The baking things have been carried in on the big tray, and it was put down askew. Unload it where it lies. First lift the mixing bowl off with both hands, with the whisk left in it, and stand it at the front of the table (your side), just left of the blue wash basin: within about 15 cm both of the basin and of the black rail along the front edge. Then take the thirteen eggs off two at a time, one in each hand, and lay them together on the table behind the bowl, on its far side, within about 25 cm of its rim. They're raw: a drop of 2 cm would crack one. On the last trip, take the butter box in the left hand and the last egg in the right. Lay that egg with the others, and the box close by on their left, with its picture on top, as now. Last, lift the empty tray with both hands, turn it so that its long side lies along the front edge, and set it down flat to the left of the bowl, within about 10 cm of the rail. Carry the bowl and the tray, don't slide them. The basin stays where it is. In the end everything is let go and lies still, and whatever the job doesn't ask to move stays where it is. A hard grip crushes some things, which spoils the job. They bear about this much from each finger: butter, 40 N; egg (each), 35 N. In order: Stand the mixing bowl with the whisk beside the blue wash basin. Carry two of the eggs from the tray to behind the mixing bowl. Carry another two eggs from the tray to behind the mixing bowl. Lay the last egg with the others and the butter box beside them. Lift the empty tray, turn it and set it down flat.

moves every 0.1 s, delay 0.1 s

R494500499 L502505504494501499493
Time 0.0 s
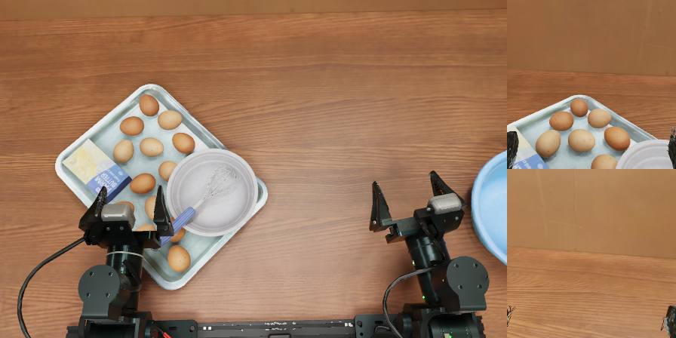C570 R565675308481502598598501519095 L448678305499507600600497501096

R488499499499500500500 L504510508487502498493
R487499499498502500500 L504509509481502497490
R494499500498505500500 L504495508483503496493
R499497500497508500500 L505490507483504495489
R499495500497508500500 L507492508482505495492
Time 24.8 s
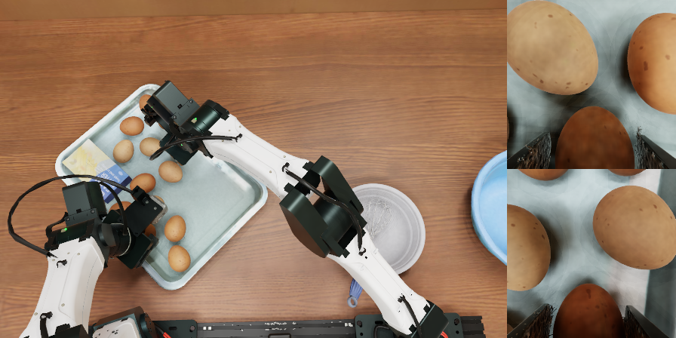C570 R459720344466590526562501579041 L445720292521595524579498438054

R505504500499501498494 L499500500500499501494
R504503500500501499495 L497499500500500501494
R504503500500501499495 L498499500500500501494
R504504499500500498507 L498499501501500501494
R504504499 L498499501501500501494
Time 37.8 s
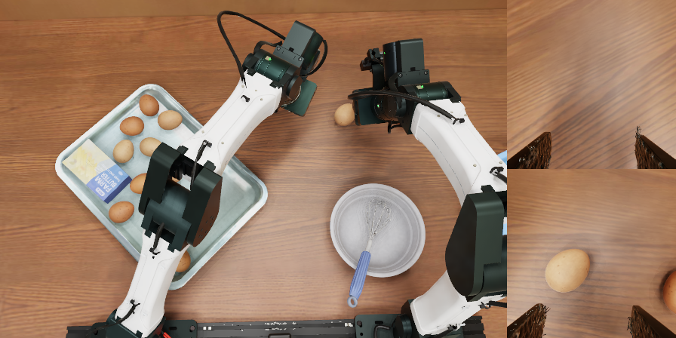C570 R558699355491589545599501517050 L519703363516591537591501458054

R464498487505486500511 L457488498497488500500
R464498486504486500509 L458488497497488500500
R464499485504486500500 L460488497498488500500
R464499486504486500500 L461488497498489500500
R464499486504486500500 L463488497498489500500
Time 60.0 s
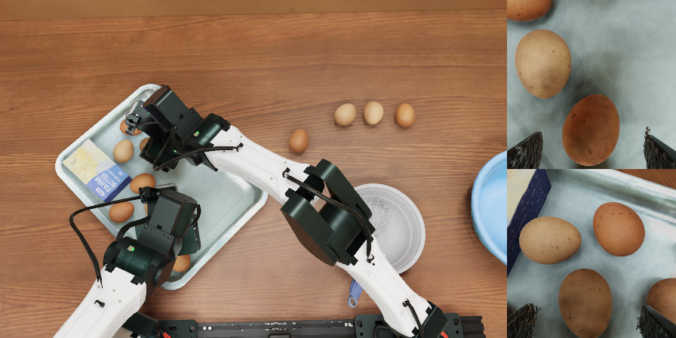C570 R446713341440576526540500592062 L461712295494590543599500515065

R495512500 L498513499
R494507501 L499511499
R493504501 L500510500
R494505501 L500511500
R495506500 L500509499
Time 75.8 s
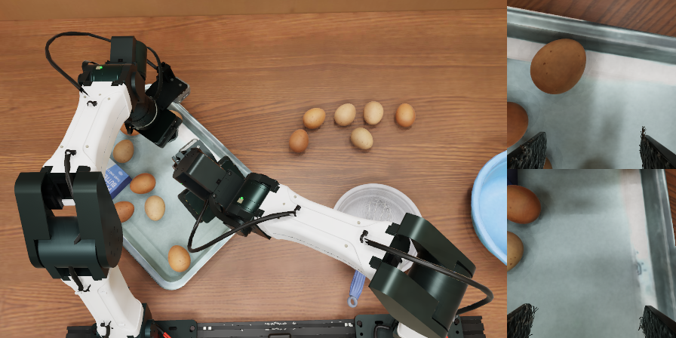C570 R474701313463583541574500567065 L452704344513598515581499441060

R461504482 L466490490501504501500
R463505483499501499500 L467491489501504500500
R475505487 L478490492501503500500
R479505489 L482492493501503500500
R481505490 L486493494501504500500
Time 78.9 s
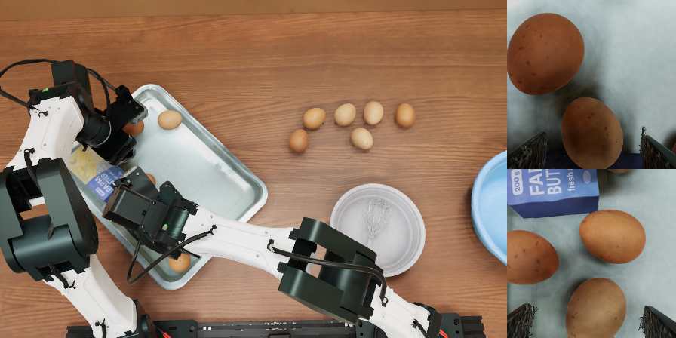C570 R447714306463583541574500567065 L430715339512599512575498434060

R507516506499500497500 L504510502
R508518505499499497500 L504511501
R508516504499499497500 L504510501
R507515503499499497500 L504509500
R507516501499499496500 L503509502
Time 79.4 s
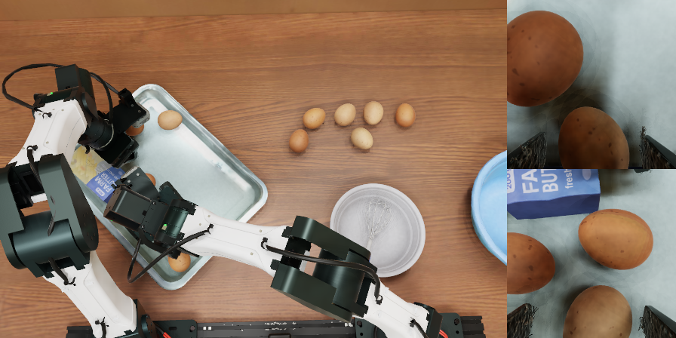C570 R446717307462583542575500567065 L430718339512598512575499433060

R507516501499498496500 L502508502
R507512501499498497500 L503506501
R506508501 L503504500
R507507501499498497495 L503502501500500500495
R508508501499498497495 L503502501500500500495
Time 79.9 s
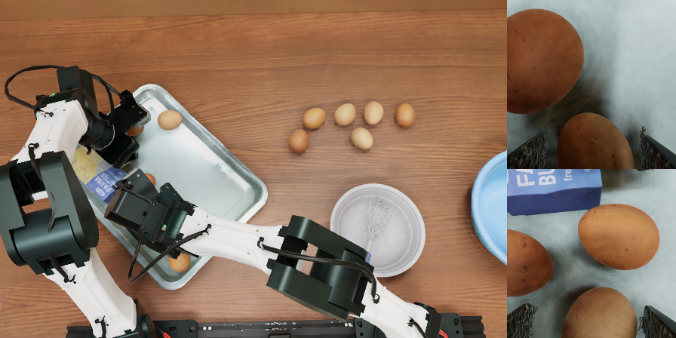C570 R446719307463583542575500567064 L430720339513598512574499433059

R507508501499499497494 L503502501500500500494
R507508500499499497494 L503502500500501500494
R507507500498499498494 L502502500500500500494
R506507500498500498494 L501501500500500500494
R504504500499500499494 L500500500500500500494
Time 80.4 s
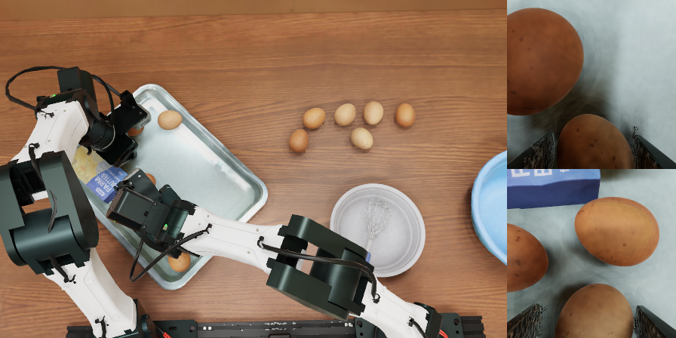C570 R447720307464584541574499568054 L430720339513598512574499433049

R501501500500500500494 L500500500500500500494
R501501499500500500494 L500500500500500500494
R500499499500500500494 L500500500500500500494
R499499500500500500494 L500500500500500500495
R499498500500500501494 L500500500500500500495
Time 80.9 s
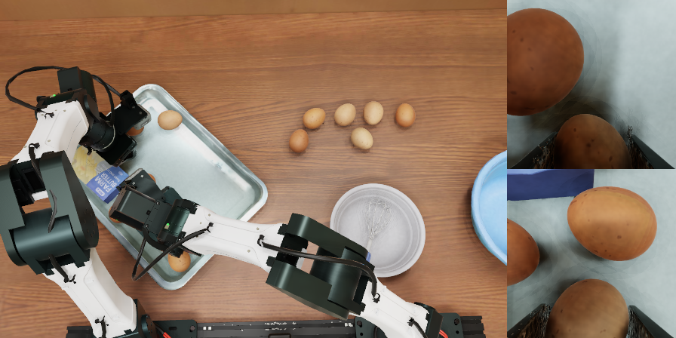C570 R448721307464584540574499568045 L430720339513598513574499433044

R499498500500500501495 L500500500500500500507
R499499500500500500495
R499499500500500500507
hold
R499498500
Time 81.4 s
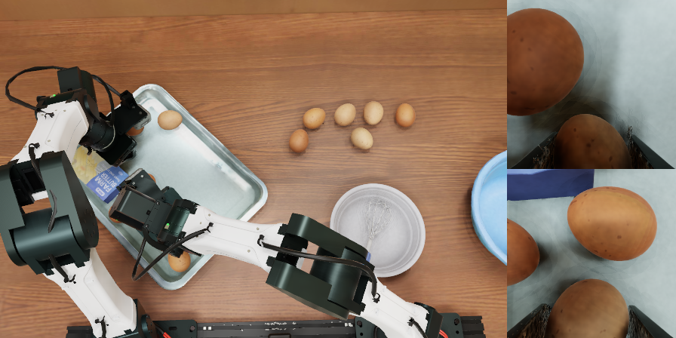C570 R448721307464584540574499568045 L430720339513598513574499433044

R499498500
R499498500
R499498500
R499498500
R499498500
R499498500
R499498500
R499498500
R499498500
R498499500
R494489502501500503500 L499493506503500500500
R489479504502500506500 L497485513505500501500
R484461507503500509500 L496470519508500502500
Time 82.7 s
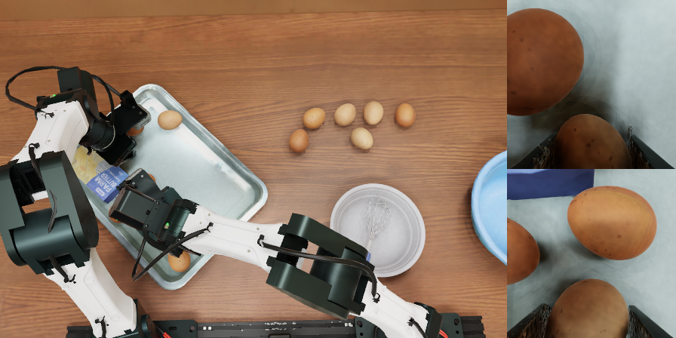C570 R448721307464584540574499568045 L430720339513598513574499433044

R482445508504500511500 L494454525511500503500
R496437510504502509500 L504443521510501502500
R510432512503503506500 L516437512507501501500
R523437516503504505500 L524441508506501501500
R528444519503505505500 L525448508507501501500
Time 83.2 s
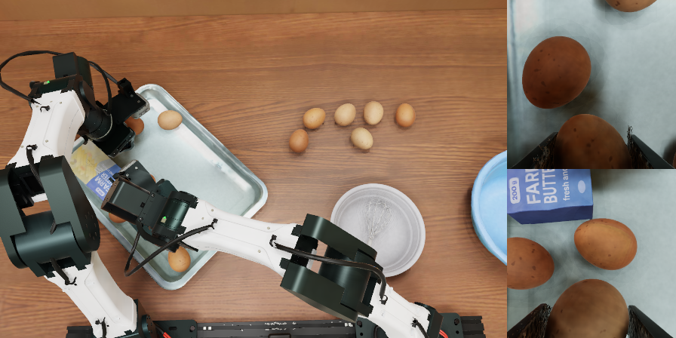C570 R448709309463584541574500567045 L432711342513598513573500432044

R536460517502505502500 L521458505506500501500
R543478511500505498500 L518465502505499501500
R546490508499504497500 L517467503505498501500
R546493507499504497500 L517468502505498501500
R546491508500504498500 L517469502505498501500
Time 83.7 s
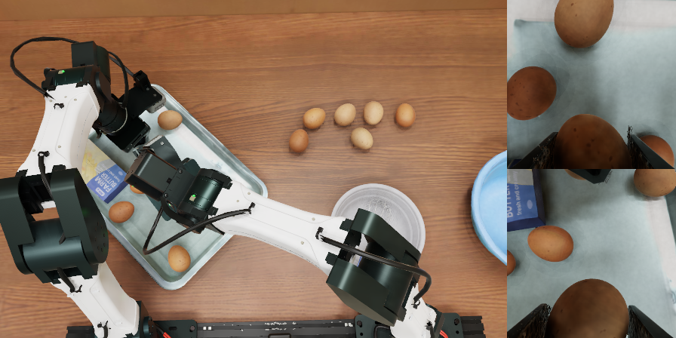C570 R462699315467584543579500561045 L441704341514598511572498431044

R545488509500505500500 L517470501505499502500
R545489510501505501500 L518471500505499502500
R544490511501505501500 L519472499505499502500
R543491511502504502500 L519474498504498502500
R542492511502504502500 L519476497503498502500
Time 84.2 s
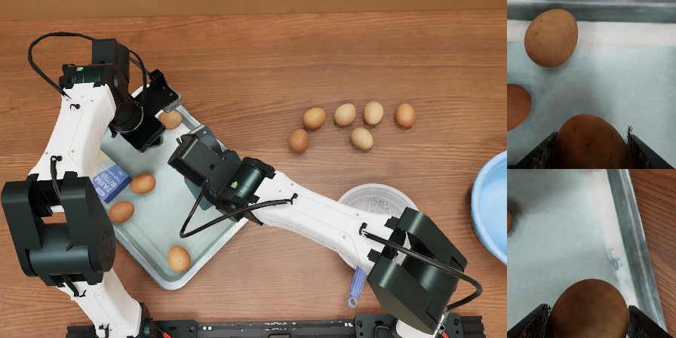C570 R480698319473586544584499555045 L450701339515598510571496430044

R543493511502504502500 L520479496503498502500
R542494511502504502500 L521479497504498502500
R542495511502504502500 L521479497504498502500
R542495510502504501500 L522481497504498503500
R542496510502504501500 L523482497504498503500
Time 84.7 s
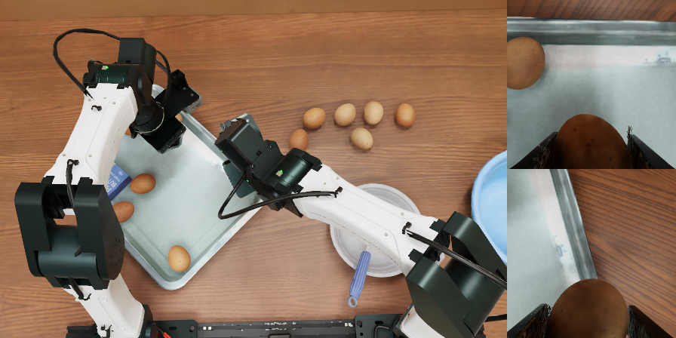C570 R498698324476586546588499548045 L460700338515598509571495430044

R542496510503504501500 L523483497504497502500
R542496510503504502500 L524483496504497502500
R542497510502503501500 L524484496504497502500
R541497509502503501500 L527484497504498502500
R540498509502503501500 L528485498505498502500
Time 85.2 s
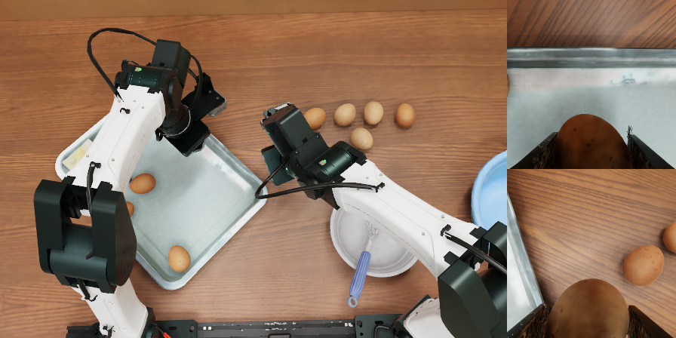C570 R516698330480585548592499539045 L471700336514599507571495429044

R540498508502503501500 L529485499505497502500
R540498509502503501500 L530486501505497502500
R540498509502503501500 L532486502505497501500
R540498509502502501500 L534487505506497501500
R540499508502502501500 L537488507506497501500
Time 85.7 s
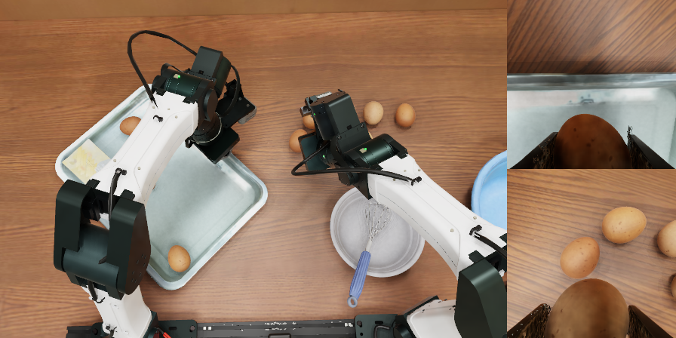C570 R533699335485586549595499531045 L485700332514599507570495428044

R539499508503502501500 L539490507505497501500
R537499507503502501500 L540491506505497501500
R536499506502502501500 L540491505505496501500
R534498506502502501500 L541491505505496501500
R533498506502501501500 L541491505505496501500
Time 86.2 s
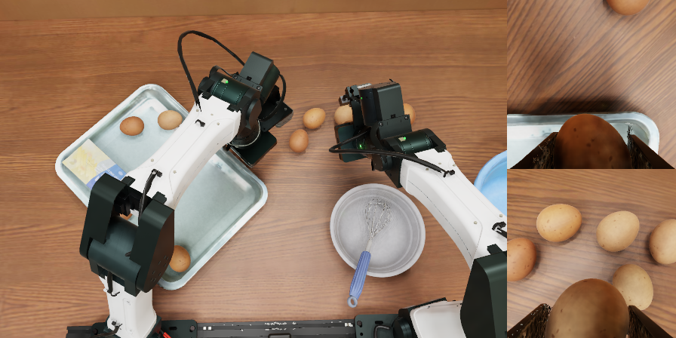C570 R550699340488585551597499524045 L502700331514599508569496428044

R531499506502501500500 L541491504504497501500
R530500507502501500500 L540491503504497501500
R528501508502501500500 L540492503504497501500
R528503509502501501500 L540494503504497501500
R529505511502501501500 L540497503504497501500
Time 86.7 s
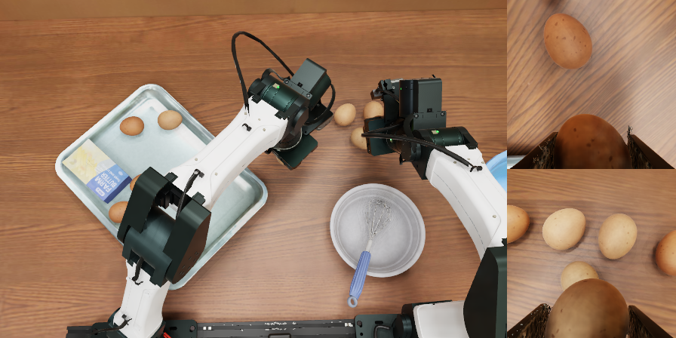C570 R564700343491585551598499518045 L520701330514599508568496427044

R530506513502501501500 L539499503504497501500
R529512513 L535506502504497501500
R528517514503499500500 L531511503504497501500
R517524510503499500500 L519518504504497501500
R507529504 L511520507505497500500
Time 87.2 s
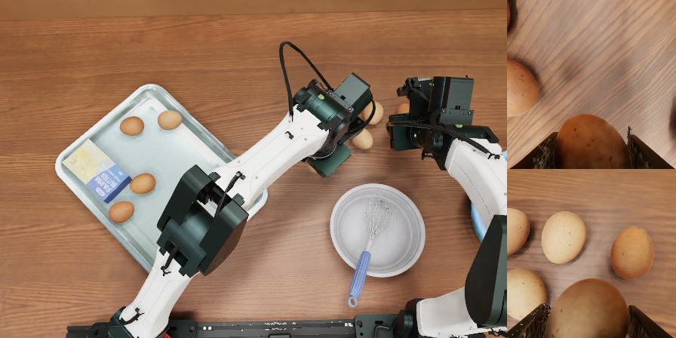C570 R578705347493585553599500513045 L535708328513599507568496427044

R499530497 L503516507504497501500
R498531492498498501500 L497517503502497503500
R499526493 L497517503502498503500
R499522493 L497515502503498503500
R499519493 L497512502503499503500
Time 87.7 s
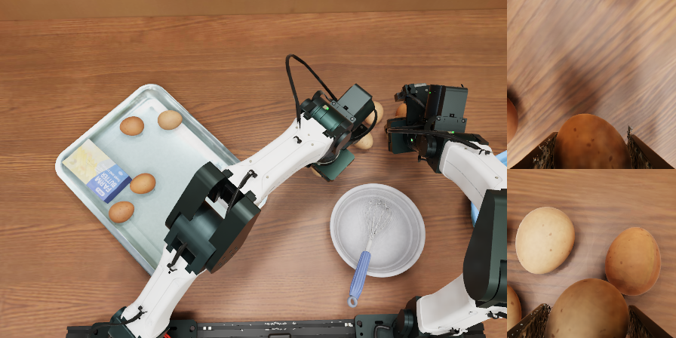C570 R579714349493584555599499514045 L537716329514599509570497428044

R499517493 L497509503503499502500
R498515493 L497507504502499502500
R496515493 L495506505502498502500
R495514494498498501500 L494506507502498502500
R494514494 L494505507502498502500
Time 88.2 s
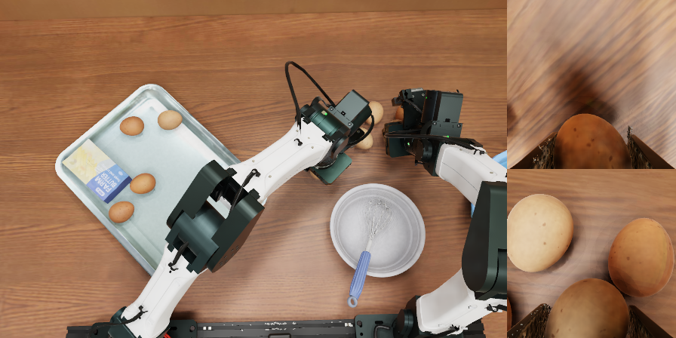C570 R578718349493584554599499514045 L537720329514599510570497429044

R495511494 L495503505502498502500
R496507495 L496501505502498502500
R496506495 L496500505503498502500
R496506495 L496499506503498502500
R496506495 L496499505503498502500
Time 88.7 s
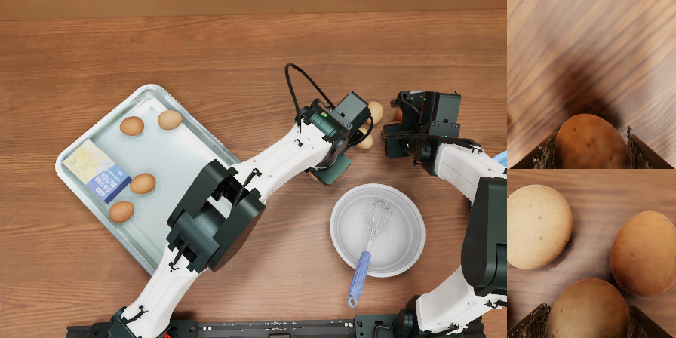C570 R578720349493584553599499514045 L537721329514599510570497429044

R496506495 L496499504502499502500
R496505495 L497499504
R497503496 L498499503
R498501498 L499499502
L499499502
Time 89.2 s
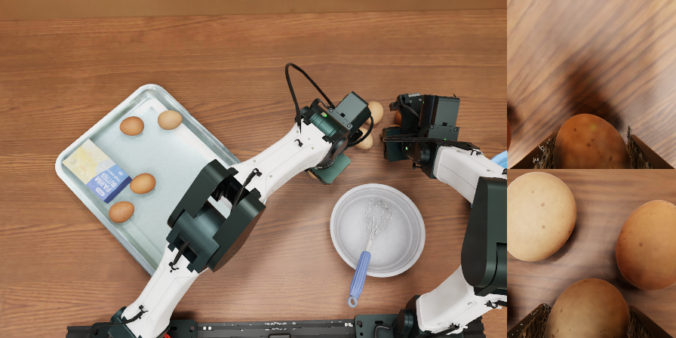C570 R578721347492585553599500515045 L536721329512599512571500429044

hold
hold
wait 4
R500499500501500500514 L500499501500500500514
R500499501501500500509 L500499501500500500509
hold
